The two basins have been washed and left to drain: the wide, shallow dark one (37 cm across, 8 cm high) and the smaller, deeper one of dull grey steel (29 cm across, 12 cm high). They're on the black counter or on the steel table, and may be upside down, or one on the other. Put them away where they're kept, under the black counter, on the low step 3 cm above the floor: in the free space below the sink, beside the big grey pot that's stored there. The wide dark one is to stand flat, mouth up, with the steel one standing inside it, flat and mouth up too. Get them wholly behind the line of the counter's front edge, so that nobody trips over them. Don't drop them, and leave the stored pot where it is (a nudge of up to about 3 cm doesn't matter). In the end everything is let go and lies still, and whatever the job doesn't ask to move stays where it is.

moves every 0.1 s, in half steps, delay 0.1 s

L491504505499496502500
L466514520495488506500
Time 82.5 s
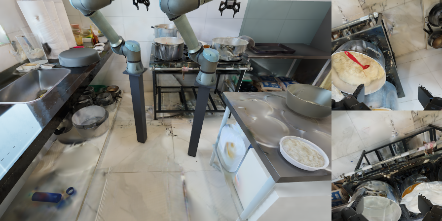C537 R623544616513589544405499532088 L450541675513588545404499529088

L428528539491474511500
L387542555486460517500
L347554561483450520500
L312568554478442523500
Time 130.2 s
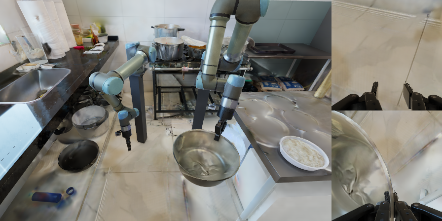C537 R560667391481593469564535569006 L428770467510595470471532590045

R330726539524542476494
R345726563522542475494
R366722582519542474494
R389714599518540474494
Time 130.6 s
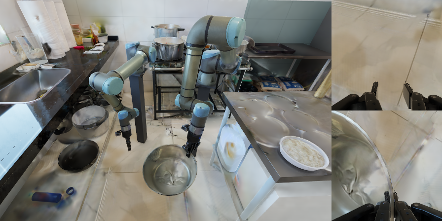C537 R531708401490599487584515552006 L428770467510595470471531590045

R412700605514536477494
R435684608514534477494
R455662603511530480494
R473638593509526481494
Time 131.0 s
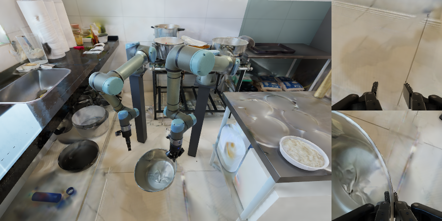C537 R516742419502600496595499533006 L428770467510595470471532590045

R487610579506522484494
R496580557505516488494
R500548537502510493494
R503522518
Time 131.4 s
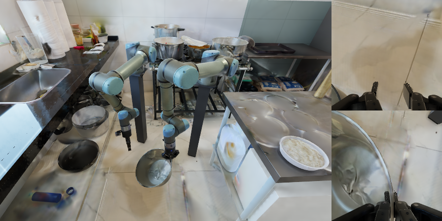C537 R514758430509600499597491522006 L428770467510595470471532590045

R504506507
R505502503
R505502503
hold
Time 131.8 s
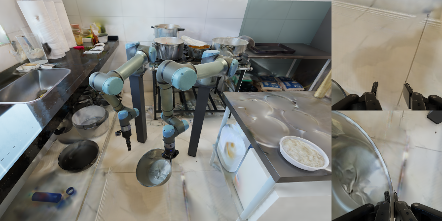C537 R514759431509600498597491521006 L428770467510595470471532590045

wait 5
R477514498499498504494
R419548500493494519494
R347588511488490537494
R306612533485486550494
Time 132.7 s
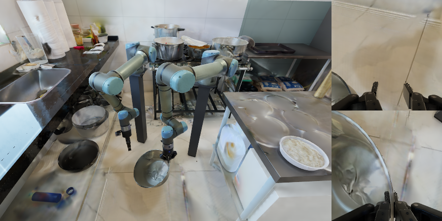C537 R502767432500600494597502525006 L428770467510595470471531590045

R308610555491486555494
R342590566496488551494
R398556552498494536494
R456524527499498517494
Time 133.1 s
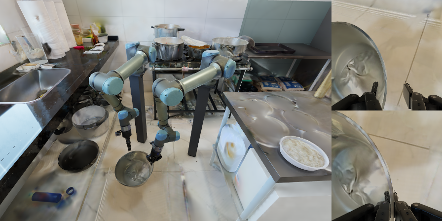C537 R473784442470595489589532532006 L428770467510595470471531590045

R487504506
R498498499
R498498499
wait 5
L501512498
L501522498501500498500
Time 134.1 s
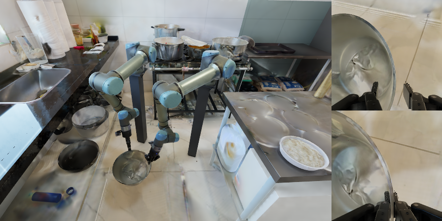C537 R471785443468594489589534531006 L428770467510595470471532590045

L503528497
L503526497503500497500
L501520498
L501518498
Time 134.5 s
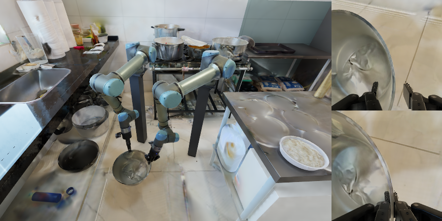C537 R471785443468594489589534531006 L429775467511595471471531591045

L501516498
L503518497
L504516499502500499500
L502516499
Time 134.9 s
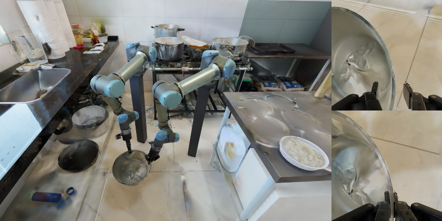C537 R471785443468594489589534531006 L429778466511595472471530591045

L502514499
L502512499
L501510498502500499500
L501510498
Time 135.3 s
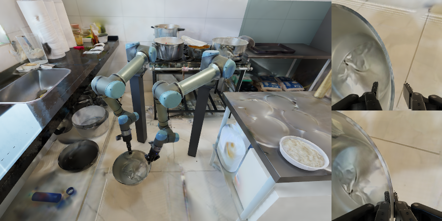C537 R471785443468594489589534531006 L429780466511595472471530591045

L501510498
L502508499
L500508500
L500506500
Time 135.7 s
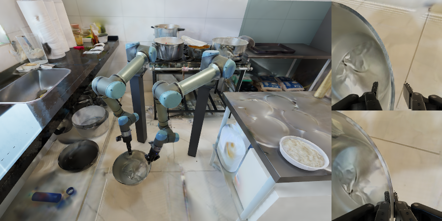C537 R471785443468594489589534531006 L429782466511596473471529591045

L500506500
L502506499
L502506499502500499500
L502506499
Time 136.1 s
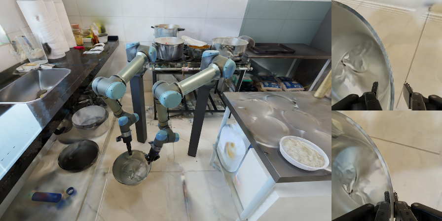C537 R471785443468594489589534531006 L429783466511596473472529591045

L500506500
L499504496
L500506500
L502506499
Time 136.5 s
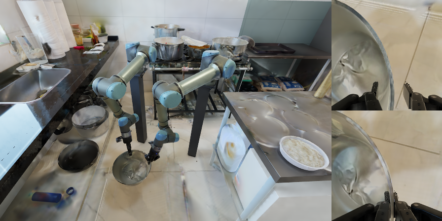C537 R471785443468594489589534531006 L429784465512596474472529591045

L502506499
L502504499
L500502500502500499460
L500502500502500499460
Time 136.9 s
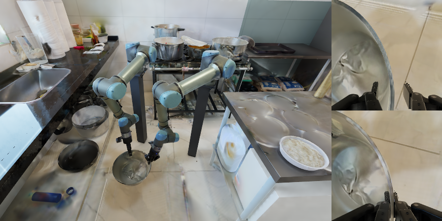C537 R471785443468594489589534531006 L429785466512596474472528592044

L500500500500500500460
L498498494498500501473
L499498498500500500490
L501500502502500499495
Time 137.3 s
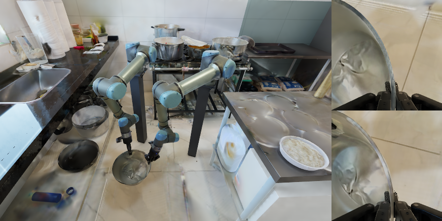C537 R471785443468594489589534531006 L429785465512596474472528592006

L501500502502500499495
L500500500500500500495
hold
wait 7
R500500500500500500540
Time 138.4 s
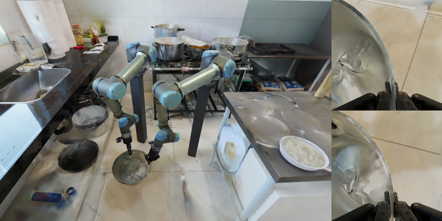C537 R471785443468594489589534531006 L429785465512596474472528592006

R500500500500500500540
R500500500500500500540
R501500502502500499529
R501500502502500499517
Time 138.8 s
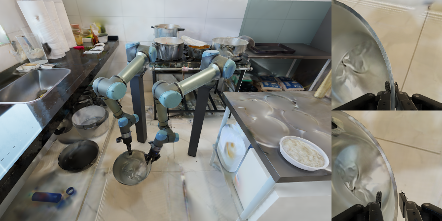C537 R471785442468594488589534531043 L429785466512596475472528592006

R501502502502500499505
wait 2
R503502503
R503502503
hold
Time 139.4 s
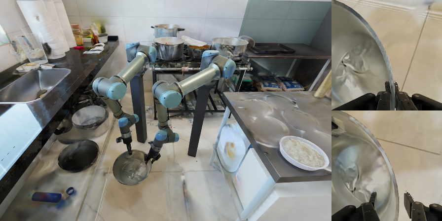C537 R471785442468594489589534532048 L429785465512596474472528592006

hold
hold
R504488501
R507478502
R507470502
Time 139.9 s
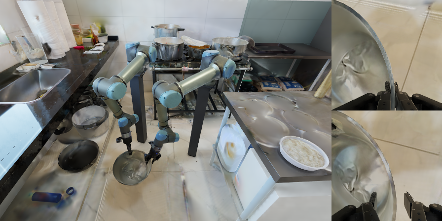C537 R472783443468594489589533532048 L429785465512596474472528592006

R504470501
R506468500
R506466500
R506468498
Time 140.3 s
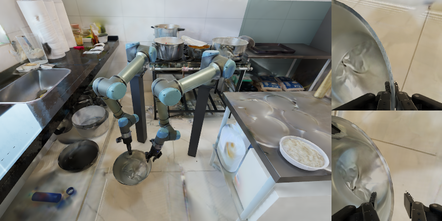C537 R474778444468594489589533532048 L429785465512596474472528592006

R506470500
R506468500
R506466500
R506466500
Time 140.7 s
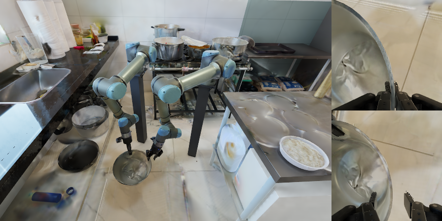C537 R476773444468594489589533532048 L429785465512596474472528592006

R504470499
R502482499
R497490497
R497496497
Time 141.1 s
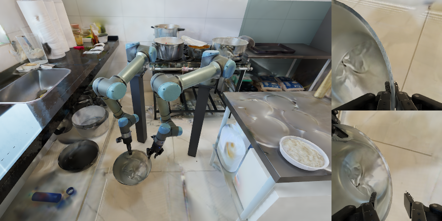C537 R477770445468594489589534532048 L429785465512596474472528592006

R498498499
R499498498
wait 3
L489506497501504502494
L454522490499518504494
L404544484496536509494
L354564484493556512494
L314576491492570515494
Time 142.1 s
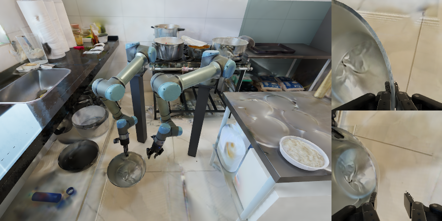C537 R476769444468594489589534532048 L415792463502596471488529595006

L284582508488584516494
L263582531485594519494
L255576560481602520494
L257566589478604523494
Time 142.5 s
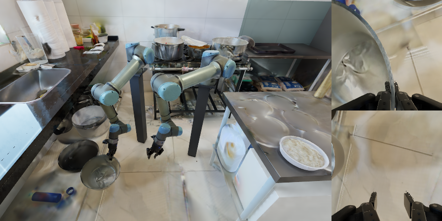C537 R476769444468594489589534532048 L373806467473591469538539584006

L271552616476602524494
L295538634474598524494
L327526644473592522494
L359514640473582522494
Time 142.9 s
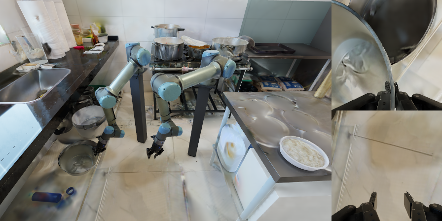C537 R476769444468594489589534532048 L334814490444581482571558539006

L395506626477568521494
L425500601482550518494
L458498564491530511494
L482498530497512503494
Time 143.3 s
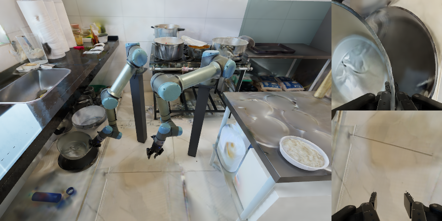C537 R476769444468594489589534532048 L318815509431572495572569506006

L496498507
hold
L493494498
L493494498
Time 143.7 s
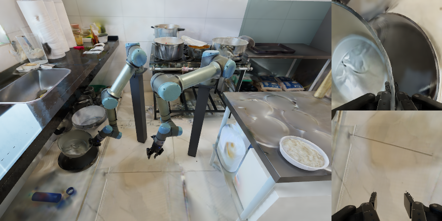C537 R476769444468594489589534532048 L318816510431573495572569505006

L496496499
hold
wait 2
L499512498500502494494
L499524498501502487494
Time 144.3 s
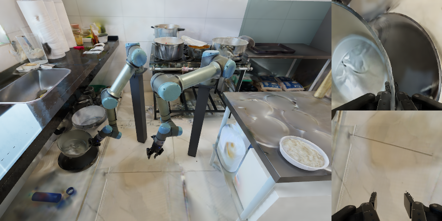C537 R476769444468594489589534531048 L318815510432573495573569505006

L499522498501502489494
L499522498499500488494
L499526498500500485494
L504536499501500481494
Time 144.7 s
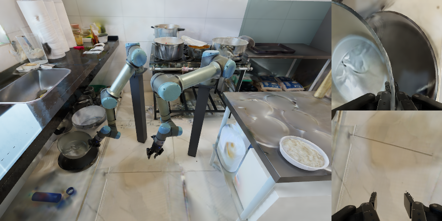C537 R476769444468594489589534531048 L318820510438579496578562505006

L499526498501500487494
L498524499501500487494
L500528500499500484494
L504536501501502481494
